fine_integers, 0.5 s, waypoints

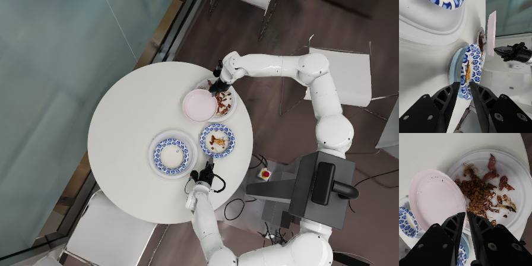R 471 -360 99, 23 27 -93, -61 -71 -36, 2. L 389 -44 59, 0 -87 -49, 0 -49 87, 17. Camera 396 123 1346, 7 -21 -98, -95 -31 0
47118,-36021,9867,-26198,9685,-1700,193,38860,-4432,5892,20788,-29,51,1696

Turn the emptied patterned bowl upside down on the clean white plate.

47134,-36001,9885,-26181,9684,-1703,0,38747,-2749,6822,20787,-52,34,1599
